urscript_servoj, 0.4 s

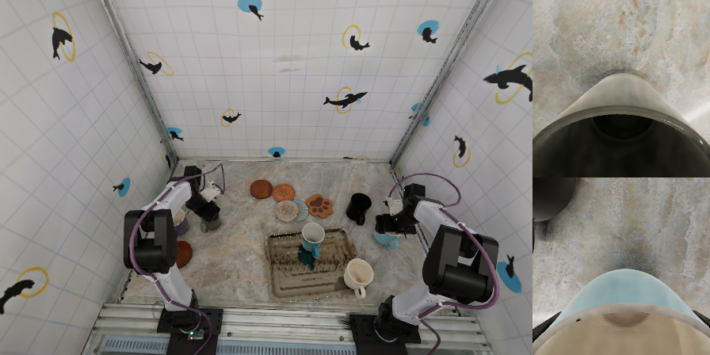R joints -18 94 60 -43 -5 -18, 319 -395 67, 24 0 -97, 1 -100 0, 81. L joints 3 101 72 -50 7 37, 363 309 82, 21 -12 -97, -54 -84 -1, 80. Camera -124 46 864, 66 3 -75, 4 -100 -1
servoj([-0.3094, 1.6437, 1.0551, -0.7576, -0.0799, -0.3209]) # right
rq_move(39) # right
servoj([0.0483, 1.7702, 1.2622, -0.8679, 0.1291, 0.6409]) # left
rq_move(42) # left

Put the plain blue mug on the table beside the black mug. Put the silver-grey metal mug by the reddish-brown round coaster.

servoj([-0.3099, 1.6436, 1.0547, -0.7600, -0.0888, -0.3194]) # right
rq_move(0) # right
servoj([0.0480, 1.7795, 1.2543, -0.8681, 0.1461, 0.6376]) # left
rq_move(0) # left
